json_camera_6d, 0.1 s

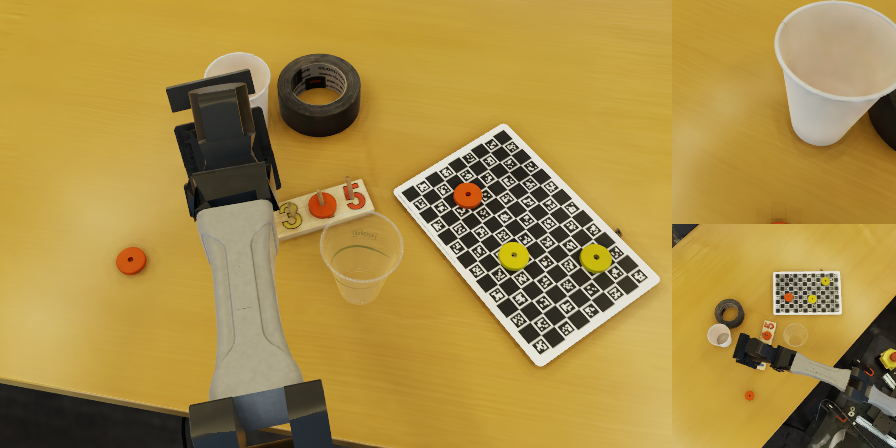R -131 -57 841, -21 -29 93, 96 -26 14, 53. Camera 755, -1 -51 -86
{"arm": {"position": [-0.131, -0.057, 0.841], "rotation": [-0.200, -0.920, -0.337, 0.957, -0.258, 0.136], "gripper": 0.053}}

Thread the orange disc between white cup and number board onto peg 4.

{"arm": {"position": [-0.131, -0.031, 0.875], "rotation": [-0.211, -0.940, -0.269, 0.957, -0.255, 0.141], "gripper": 0.053}}
